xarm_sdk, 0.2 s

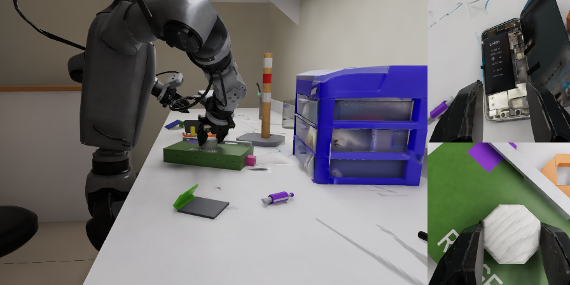R 182 -51 49, -16 62 -77, 97 25 0, 38. L 151 293 95, 83 4 -55, -25 -86 -44, 30. Camera 85 -795 208, 14 97 -21, 99 -14 0
right.set_servo_cartesian([181.8, -50.6, 48.5, 179.8, -40.0, 104.9])
right.set_gripper_position(404)
left.set_servo_cartesian([151.1, 293.0, 94.8, -141.3, -45.1, -45.5])
left.set_gripper_position(322)

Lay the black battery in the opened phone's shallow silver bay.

right.set_servo_cartesian([182.8, -45.8, 49.3, 179.9, -40.0, 93.8])
right.set_gripper_position(0)
left.set_servo_cartesian([131.7, 262.7, 100.2, -124.8, -45.3, -62.2])
left.set_gripper_position(316)
